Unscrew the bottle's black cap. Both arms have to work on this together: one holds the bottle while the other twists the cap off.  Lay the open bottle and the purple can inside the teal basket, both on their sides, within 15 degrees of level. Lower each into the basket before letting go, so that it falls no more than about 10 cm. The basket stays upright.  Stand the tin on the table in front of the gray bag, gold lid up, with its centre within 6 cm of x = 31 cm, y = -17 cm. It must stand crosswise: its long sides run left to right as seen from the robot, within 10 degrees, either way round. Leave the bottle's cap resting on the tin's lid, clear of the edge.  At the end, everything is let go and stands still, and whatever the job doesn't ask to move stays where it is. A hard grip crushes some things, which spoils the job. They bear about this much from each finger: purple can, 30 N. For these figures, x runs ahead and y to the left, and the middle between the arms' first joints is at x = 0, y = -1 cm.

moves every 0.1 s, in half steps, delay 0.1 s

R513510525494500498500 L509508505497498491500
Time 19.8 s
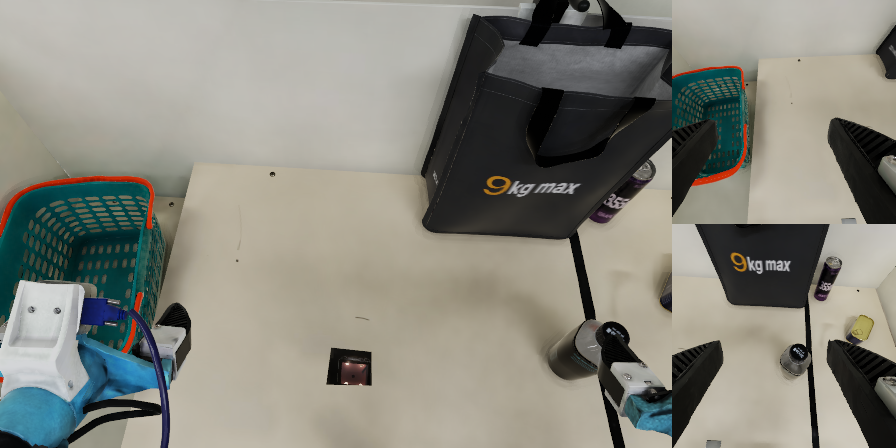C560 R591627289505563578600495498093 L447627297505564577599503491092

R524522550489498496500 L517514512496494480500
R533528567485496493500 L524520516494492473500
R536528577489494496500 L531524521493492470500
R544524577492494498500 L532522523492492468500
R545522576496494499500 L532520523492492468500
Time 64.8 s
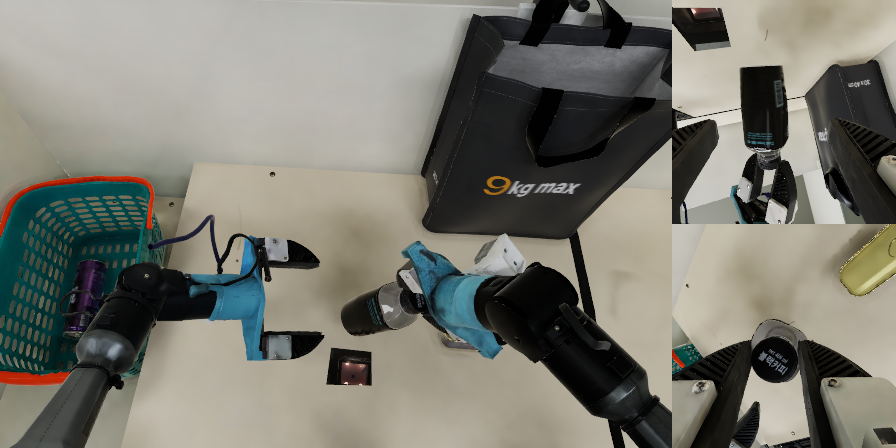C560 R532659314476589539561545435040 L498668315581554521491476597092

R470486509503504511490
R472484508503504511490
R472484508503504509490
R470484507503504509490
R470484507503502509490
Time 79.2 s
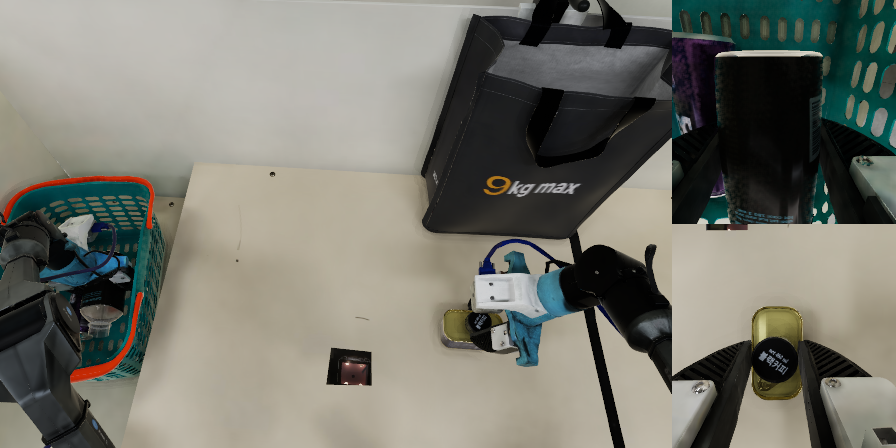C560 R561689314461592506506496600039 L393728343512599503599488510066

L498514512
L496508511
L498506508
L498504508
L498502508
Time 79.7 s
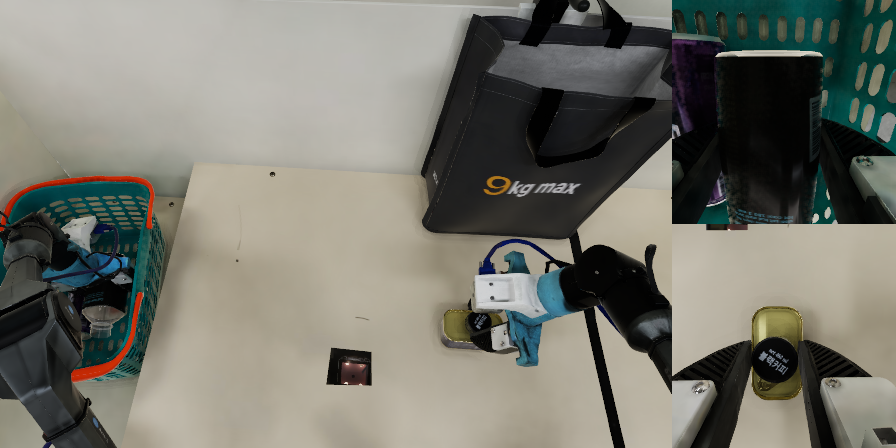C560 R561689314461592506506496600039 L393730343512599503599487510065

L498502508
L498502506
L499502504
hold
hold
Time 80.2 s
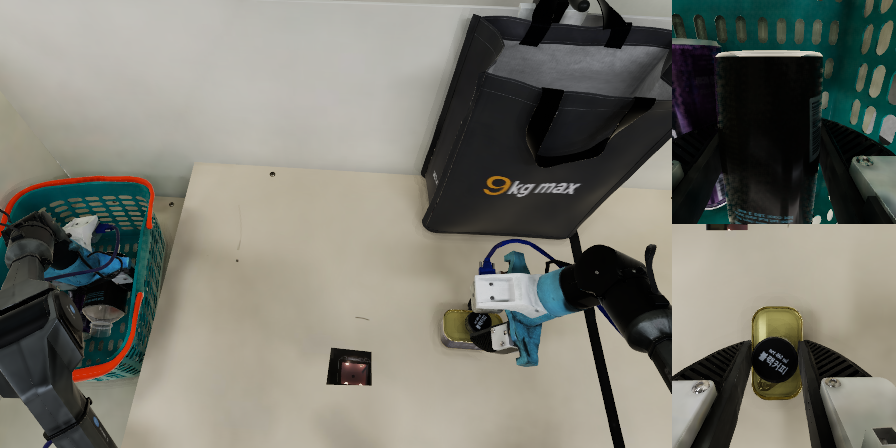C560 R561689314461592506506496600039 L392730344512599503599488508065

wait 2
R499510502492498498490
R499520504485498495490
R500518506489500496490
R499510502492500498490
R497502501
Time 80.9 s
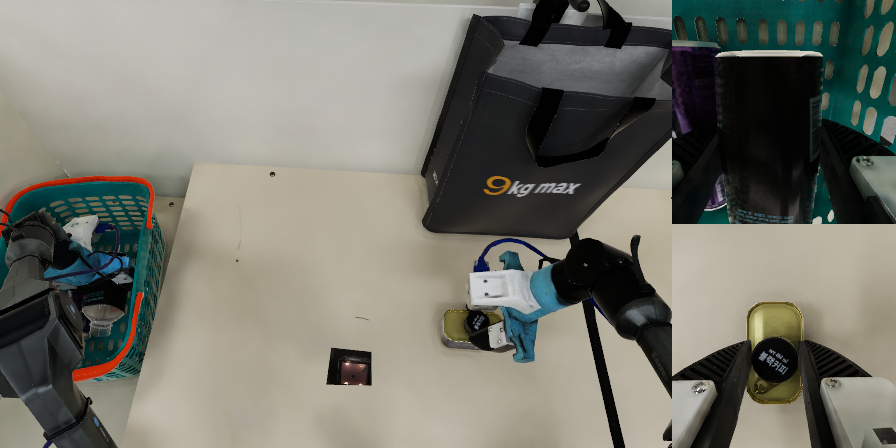C560 R561692315463593501505501600039 L392730344511599503599488508065

hold
R499498502500500500519 L500500500500498500516
R499498502499500502519 L500500500500500500516
R499498502499500502516 L500500500500500500514
hold
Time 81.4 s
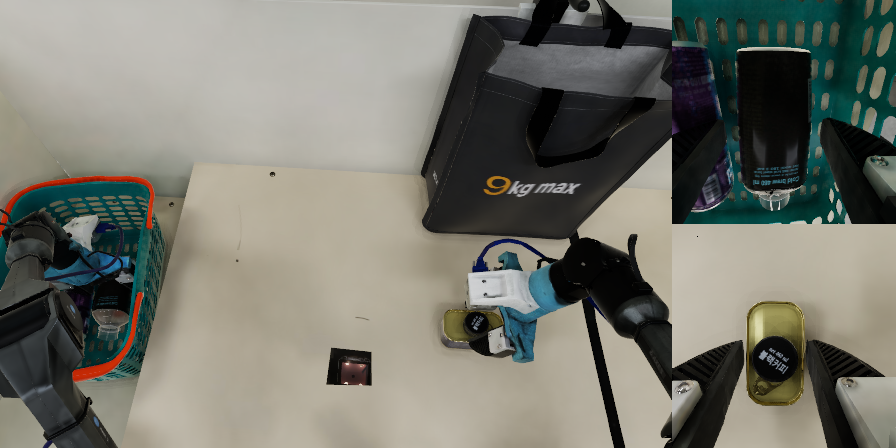C560 R561693315463593500505502600056 L392730344511599503599489508080

R497496501
R496496501
R498496499
R498486499506500502500 L497470497503498505500
R498474499511502504500 L491440495505496512500
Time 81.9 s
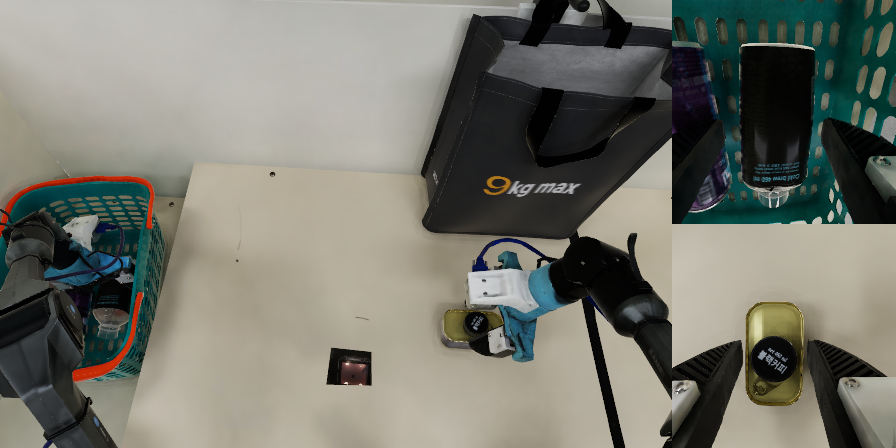C560 R561692315463593500505502600056 L392730344511599503599489507080

R498464499515500505500 L490418492506496514500
R503460499517500506500 L488408492506496514500
R511462499519502506500 L491408489506496514500
R514462496519502506500 L495414482504496514500
R518462495519502506500 L497416478502496513500
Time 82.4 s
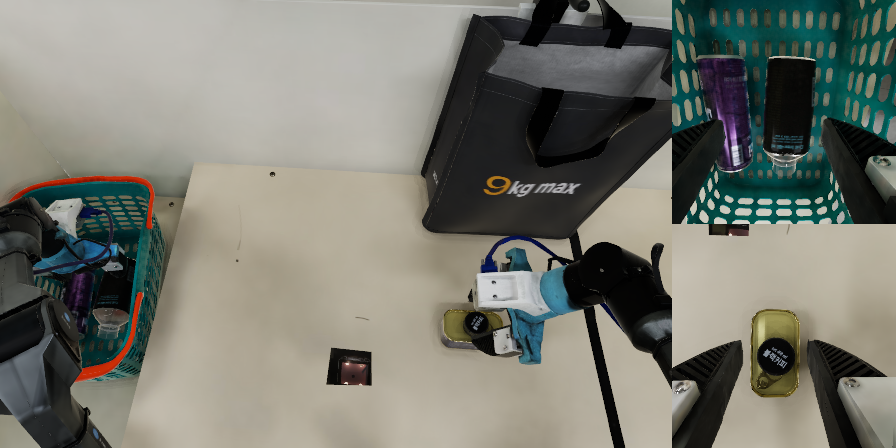C560 R561685314459591509504492600056 L388712345499599510600501509080

R518464495518502504500 L497422478501496511500
R518468495516502503500 L498430480501496511500
R514474494513502504500 L499442483501496509500
R512480495511502504500 L500452487500496506500
R510484495510502503500 L501462485499496504500
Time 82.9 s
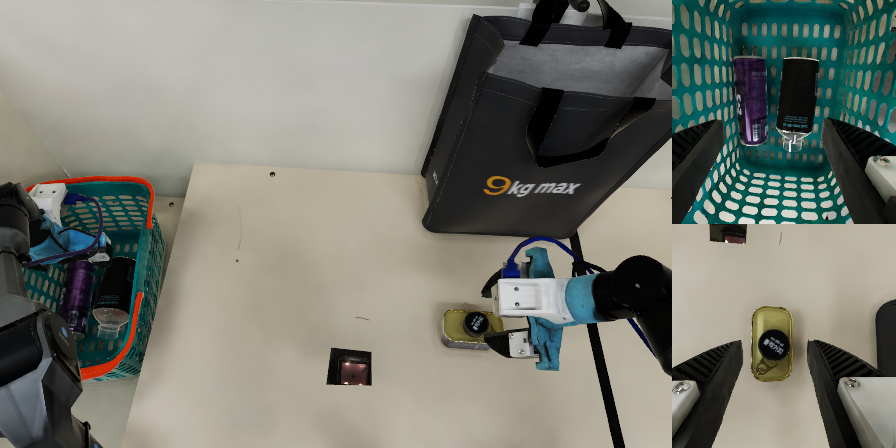C560 R564678313457588519505482598056 L387698343491599512599508510080

R510486495508502502500 L500468487499496504500
R509488497506502502500 L499470491
R508490496506502502500 L499470496503498505500
R506492496 L499472496
R506492494504500501500 L500474494
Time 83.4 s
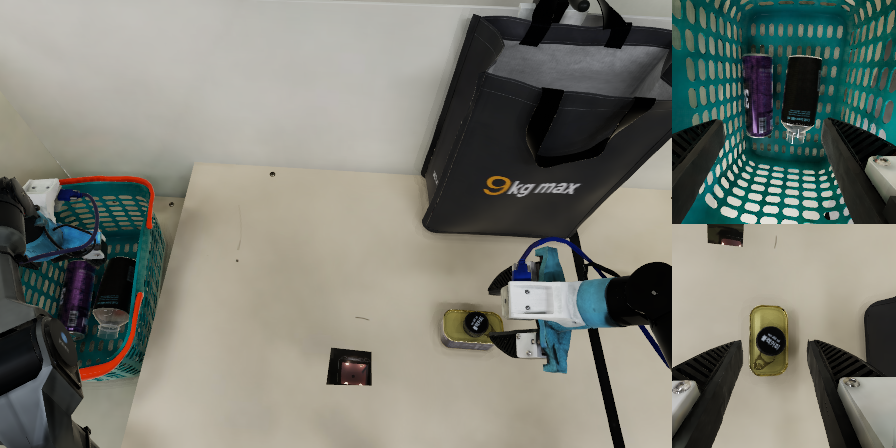C560 R565676313456587522506478597056 L387693342488598512599511511080

R506492494504500501500 L500474494501498503500
R504494493 L500478494
R504498495 L501482496
R502500494 L501488496
R502500494 L503490497
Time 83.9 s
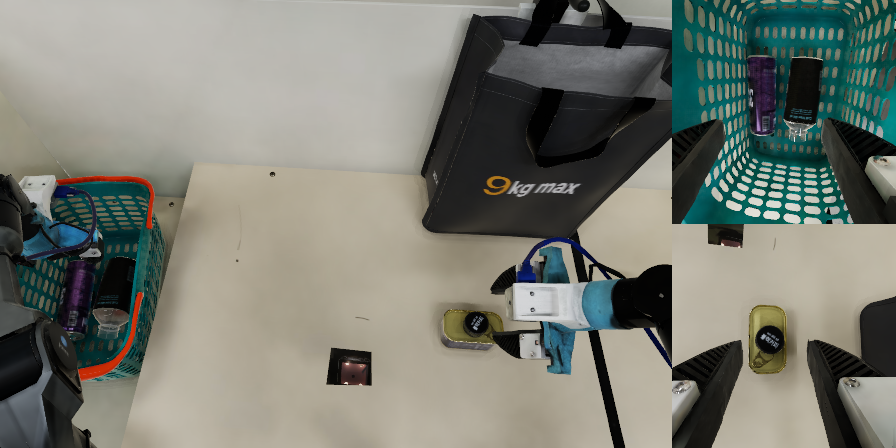C560 R566675313455586524505476597056 L386691342487598513599512511080

R502500494 L503490497
L501490496
L501492496
L501496498
hold
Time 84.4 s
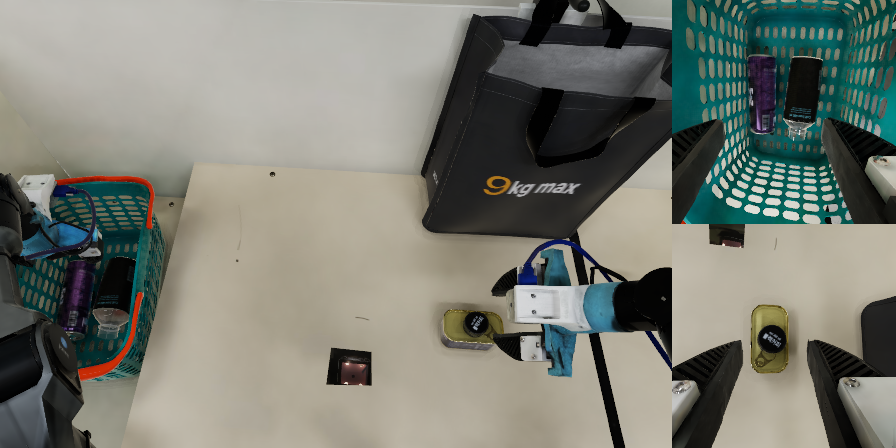C560 R566675312455586524506476597056 L387690341487598513599512512080

hold
hold
hold
hold
hold
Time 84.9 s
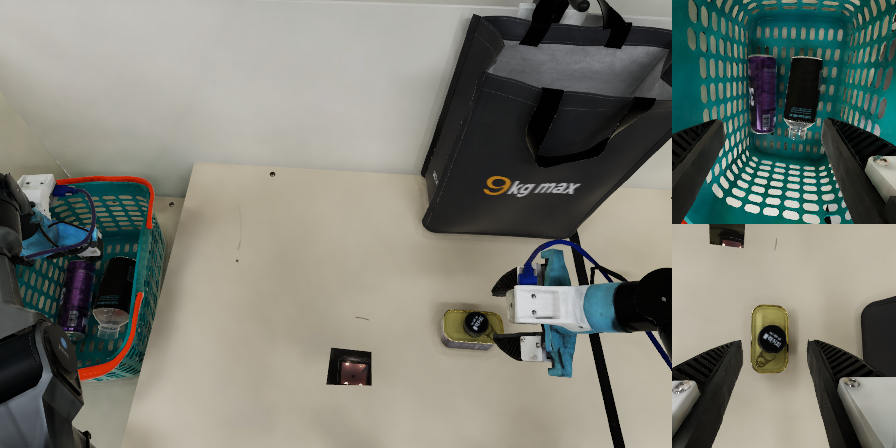C560 R566675312455586524506476597056 L387690341487598513599512512080

hold
hold
hold
hold
hold
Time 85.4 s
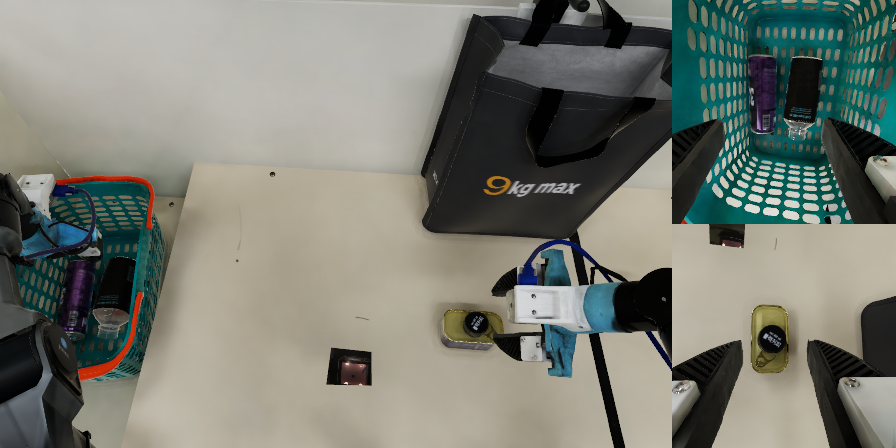C560 R566675312455586524506476597056 L387690341487598513599512512080

hold
hold
hold
hold
hold
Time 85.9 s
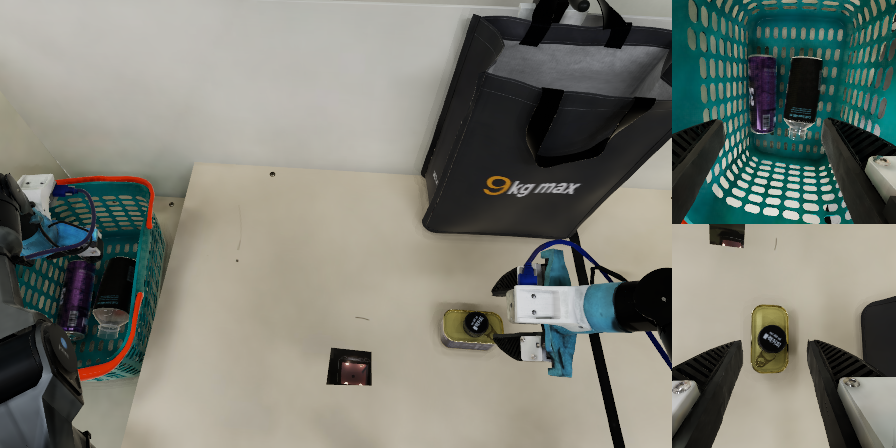C560 R566675312455586524506476597056 L387690341487598513599512512080

done
